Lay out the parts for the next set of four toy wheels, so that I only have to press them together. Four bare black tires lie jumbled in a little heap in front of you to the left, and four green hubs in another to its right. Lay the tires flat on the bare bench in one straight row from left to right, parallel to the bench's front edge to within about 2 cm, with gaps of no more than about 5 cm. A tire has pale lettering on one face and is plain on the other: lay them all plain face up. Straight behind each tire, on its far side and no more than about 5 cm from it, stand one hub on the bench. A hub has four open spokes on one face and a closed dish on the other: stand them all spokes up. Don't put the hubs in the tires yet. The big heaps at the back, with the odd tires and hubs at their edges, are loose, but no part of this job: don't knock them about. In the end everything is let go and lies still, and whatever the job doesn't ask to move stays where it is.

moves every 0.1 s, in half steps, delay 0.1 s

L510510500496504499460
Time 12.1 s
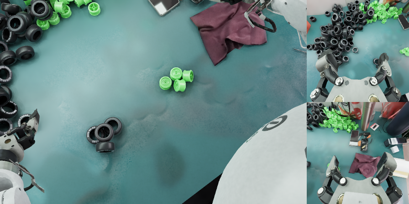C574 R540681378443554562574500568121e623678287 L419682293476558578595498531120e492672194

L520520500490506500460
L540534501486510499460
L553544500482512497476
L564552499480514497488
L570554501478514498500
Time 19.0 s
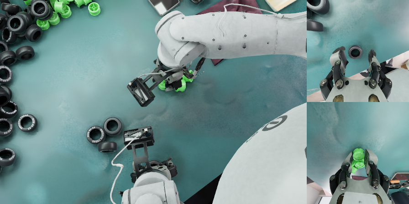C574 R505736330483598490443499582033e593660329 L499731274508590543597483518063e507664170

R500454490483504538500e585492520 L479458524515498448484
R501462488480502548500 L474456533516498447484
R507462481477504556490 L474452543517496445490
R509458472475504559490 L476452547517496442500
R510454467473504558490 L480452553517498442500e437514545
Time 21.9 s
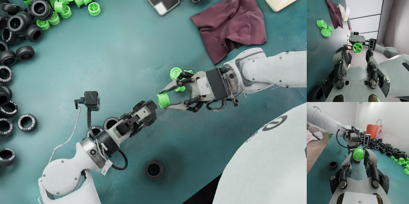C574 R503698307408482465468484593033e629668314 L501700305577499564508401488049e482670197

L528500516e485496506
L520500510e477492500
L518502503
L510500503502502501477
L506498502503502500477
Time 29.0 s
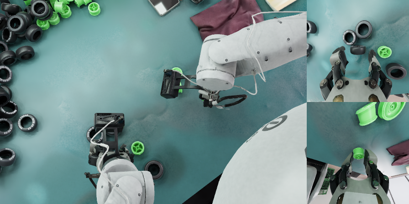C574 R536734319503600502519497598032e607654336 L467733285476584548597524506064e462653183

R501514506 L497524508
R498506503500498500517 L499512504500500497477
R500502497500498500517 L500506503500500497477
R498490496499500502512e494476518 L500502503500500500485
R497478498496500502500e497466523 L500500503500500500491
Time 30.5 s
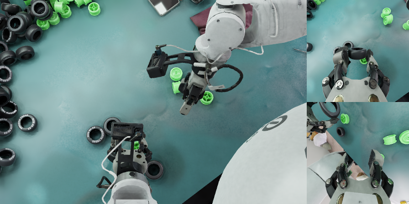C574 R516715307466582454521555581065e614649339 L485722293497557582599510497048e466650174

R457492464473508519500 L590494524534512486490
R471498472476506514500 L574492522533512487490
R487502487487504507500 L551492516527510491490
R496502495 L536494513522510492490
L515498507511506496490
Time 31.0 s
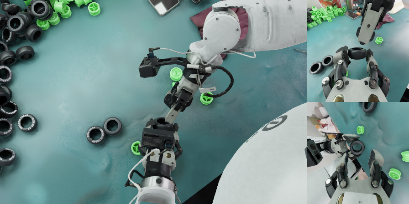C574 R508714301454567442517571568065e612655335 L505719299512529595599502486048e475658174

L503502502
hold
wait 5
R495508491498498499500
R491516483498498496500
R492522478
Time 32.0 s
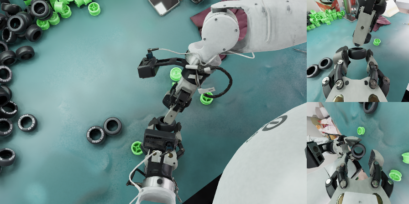C574 R507714300454566441517572567065e611655335 L506719300514526595599502485048e476659175

R493522479
R495518484
R497512488
R499508494500500500476
R500506497500500500476
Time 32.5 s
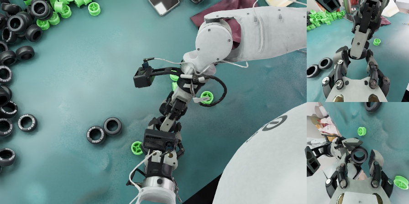C574 R505718296455566440517572567061e609657333 L506719300514526595599502485048e476659175

R501504498500500500485
R502502497500500500492
R502502497500498500492 L500500500500500500517
R501502498500498500492 L500500500500500500517
R505494506501500498490 L498506493499500502512
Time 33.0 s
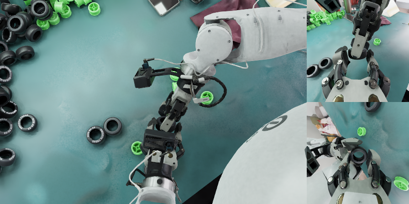C574 R505719296454566440517572567050e609657333 L506719300514527595599502485057e476658175

R506486515504500498490 L494514485
R521480529515502497490 L478526476486506505500
R535482543528506494490 L466534469473510509500
R554492534536506493490 L437518479465514513500
R566502526539506492490 L420508486459518514500
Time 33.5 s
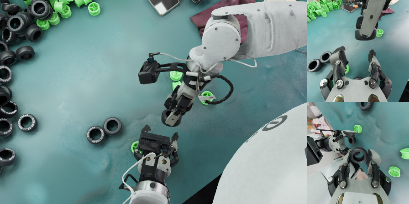C574 R510715300456575451522562576050e614654336 L502725294518540590598503479063e471654174

R585516518540504491490 L391496497458520518500
R595526515542504492490e572482492 L379490503457520520500
R602536508540506491490e571488484 L371488509458520521500
R606544501537506491490 L375488515460520519500
R591546500535504491490 L391496514461516518500
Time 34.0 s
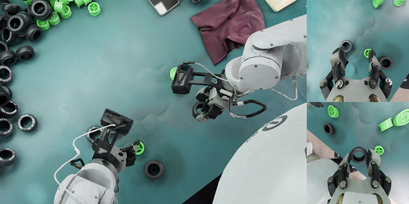C574 R531721305460591486530527592050e628649335 L476727292525576560591503458063e455645181

R577544499531506489490 L407500516464514517500e484516566
R554534499527504491490 L442506513470512512500e494520561
R537526498523502493490 L460508512478508508500
R518514499514502495490 L481506505489504504500
R505504491e503510490 L492500504
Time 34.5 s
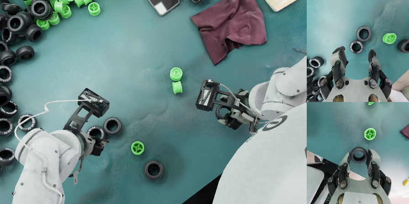C574 R546730306466593513535500594049e633649333 L459729294521592534585501447063e451647195

Re507508491
hold
hold
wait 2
R499518502498500503490 L502518501
R498536499495500504490 L504536505498500499500
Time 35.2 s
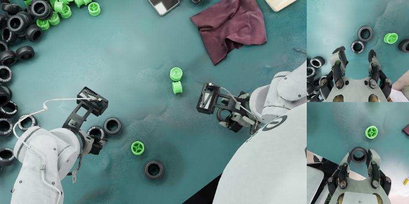C574 R545730305466593513535500594049e634651331 L459729294520592534585501447063e451647196

R506542502 L507544508
R506538502 L505542509
R502526501e509516482 L505532506
R503518500e510514480 L504524505
R501510498499500502517 L502514504500500500477
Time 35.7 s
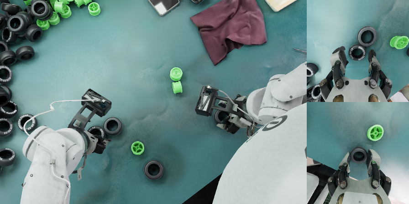C574 R545738306465593511535502594049e635653329 L460739296521592533585500447063e454651200

R503506500500500500517 L502506501500500500477
R503492502498502499512 L502500501500500500485
R503480502497502500500 L499500502500500500491
R498462503487502507500 L499488502503500500492
R498452506477502510500 L500478500504500498492
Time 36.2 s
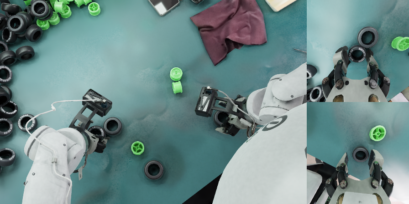C574 R545736304463593507534507594065e636653328 L460740296521592533585499447049e454651200

R487448510463506515500 L506460502515498491490
R478448508453506519500e541470493 L512448501524496488490
R468444516448508521500e531480493 L528436494538494484490
R460440512444510523500 L547428491548494477490
R447436512442510523500 L570420481558492471490
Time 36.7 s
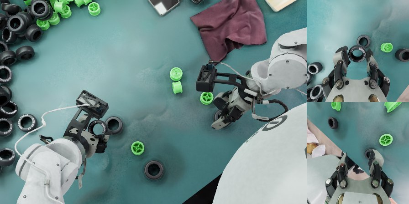C574 R537720301447579469531552580065e643648328 L464726298529578555587502451049e453646189

R443434512443510522500 L584410479564490466490e528468408
R432432506442508523500 L599412473565492465490e540486422
R426430498440506525500 L600412476567490466490
R424434497444506523500 L596422478565490465490
R426436494446506521500 L591428484565490465490
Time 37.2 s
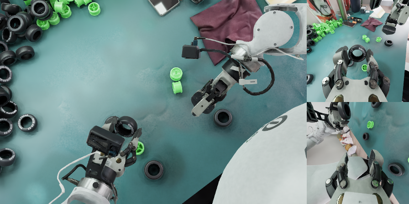C574 R521702300431539439519591537065e637653327 L486700295538520590592504461049e461643171

R435444490448506521500e446554471 L573446491557490468490
R443454489453506519500e450552464 L561458496549492472490
R460470487462504513500 L542472502536494480490
R473482489473504509500 L529482505524496486490
R486492495486502505500 L512490504512496494490
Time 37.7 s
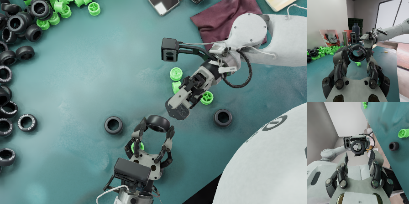C574 R506689297425500433503600496065e625664321 L502686293530469590595498467049e476656172

L504498501
hold
hold
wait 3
R492498491503502500500
R481494483507502498500
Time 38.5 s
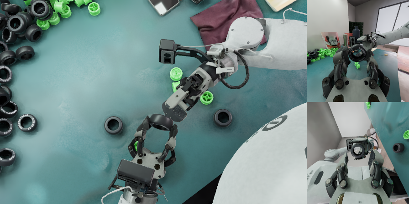C574 R505688296425497434502600493065e623666320 L503685293529465589595497469049e478658173

R480492474
R484494472
R489500479
R493500487
R496502492500500500477
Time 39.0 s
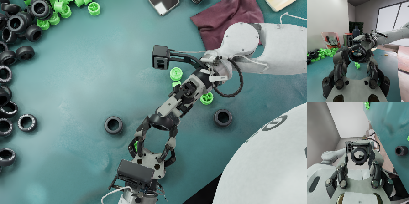C574 R501687292424499434502600495065e622667319 L503685293529465589595497469049e478658173

R499502494500500500477
R499502494501498498485
R499500494500498500492
R500500497500500500492 L499500502500500500517
R501500496500500500493 L500500500500500500517
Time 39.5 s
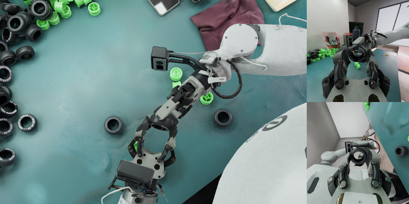C574 R500687291424499434502600496049e621667319 L502685293528465589595498469051e478658172

R506500505503498500490 L495500491497500500512
R514502518 L488500483
R525514530517498498490 L474508478485500503500
R535528540528496496490 L464518475475498506500
R537530531542490497504 L459530484460496512500
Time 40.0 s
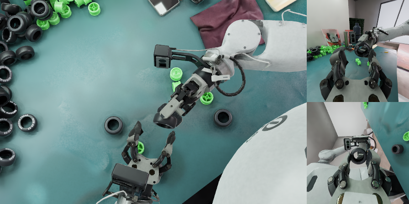C574 R504689293426504432503600503049e623665321 L499687290529473592595497469064e475653169

R533534520555488497500 L460540497448496515500
R535542510562486498490 L455544509442496516500
R541550506565484497490e527476514 L452554516441496518500
R544558501568484494490e528480509 L449560524441496518500
R544560499569484495490 L446562531440494519500
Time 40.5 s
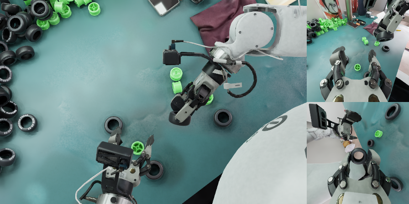C574 R513702296437547438501580560049e629659327 L485706291523534591597496477064e465643167

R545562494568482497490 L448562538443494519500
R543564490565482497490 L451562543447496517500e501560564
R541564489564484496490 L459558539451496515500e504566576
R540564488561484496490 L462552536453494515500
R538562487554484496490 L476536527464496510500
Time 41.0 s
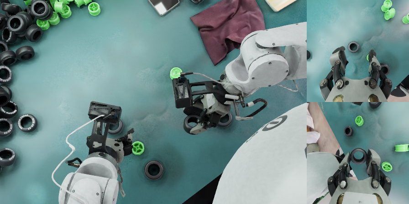C574 R522717296445576466492535593049e632656327 L474724297512576564598500482064e462651179

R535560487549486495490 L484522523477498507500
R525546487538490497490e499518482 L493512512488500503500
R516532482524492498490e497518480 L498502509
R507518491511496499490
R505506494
